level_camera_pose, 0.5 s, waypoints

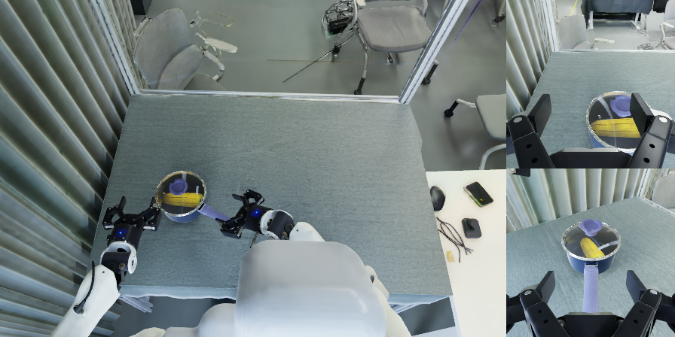R -86 1023 429, -74 50 45, 52 0 85, 87. L -325 956 430, 3 31 95, 100 0 -3, 82. Camera 1227, 0 88 48, 100 0 0
R478756357426550545552500585087 L419739357503531595600500497082

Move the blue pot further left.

R479756357426550546553500585088 L419739357503531595600500497083
